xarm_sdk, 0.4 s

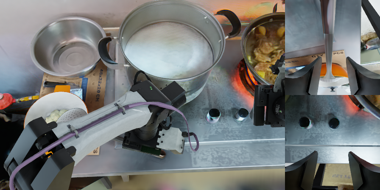R 249 -334 175, 62 1 -79, 0 -100 -1, 59. L 217 31 95, -3 7 -100, -96 26 5, 47. Camera -30 3 803, 49 -1 -87, -4 -100 -1
right.set_servo_cartesian([248.8, -333.8, 175.2, -179.2, -38.3, -0.6])
right.set_gripper_position(580)
left.set_servo_cartesian([216.5, 30.7, 95.4, 177.4, 3.6, -105.3])
left.set_gripper_position(460)

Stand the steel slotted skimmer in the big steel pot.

right.set_servo_cartesian([252.1, -334.7, 178.4, -179.9, -39.5, 0.5])
right.set_gripper_position(585)
left.set_servo_cartesian([226.6, 17.5, 78.6, 179.5, 8.6, -107.0])
left.set_gripper_position(463)
